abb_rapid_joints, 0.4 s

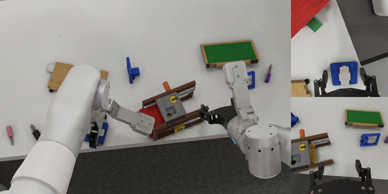R joints 54 41 -76 -100 101 25 -56, 533 -131 136, 66 7 -75, 12 -99 1, 69. L joints -70 11 95 -31 1 1 -69, 545 170 28, 0 0 -100, -94 34 0, 70. Camera 193 89 1060, 38 -5 -92, -12 -99 0
T_ROB_R: MoveAbsJ [54.2,41.1,-75.5,-100.1,100.9,24.8,-56.2], vmax, fine, tool0;
T_ROB_R: g_MoveTo 68.9;
T_ROB_L: MoveAbsJ [-70.3,11.5,95.0,-31.2,1.5,0.9,-68.8], vmax, fine, tool0;
T_ROB_L: g_MoveTo 70.0;

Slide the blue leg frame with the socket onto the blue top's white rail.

T_ROB_R: g_MoveTo 68.8;
T_ROB_L: MoveAbsJ [-68.8,9.5,95.2,-27.2,1.6,-1.0,-67.6], vmax, fine, tool0;
T_ROB_L: g_MoveTo 70.2;
